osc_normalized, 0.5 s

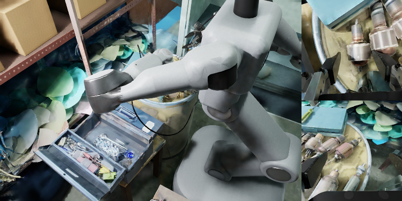R 307 -325 317, 78 22 -58, 28 -96 2, 100. L 338 -4 209, 26 -21 -94, -37 -92 10, 52. Camera -82 755 1109, 32 -58 -75, -87 -49 0

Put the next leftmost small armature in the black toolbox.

[0.000, 0.000, 0.000, 0.000, 0.000, 0.000, -1.00, 0.003, -0.002, -0.010, 0.000, 0.000, 0.000, 0.04]
